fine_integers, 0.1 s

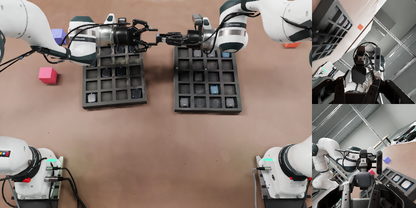R 491 -4 249, 6 100 0, 76 -5 -65, 45. L 494 11 250, -5 -100 0, 65 -4 76, 55. Camera -91 3 1028, 34 1 -94, 0 -100 -1
49071,-399,24940,-14895,-6312,-7246,4485,49371,1131,25011,15195,5128,-5906,5518

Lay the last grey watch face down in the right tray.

49114,-1011,25025,-14879,-6354,-7258,486,49322,1933,24913,15230,5014,-5945,5739
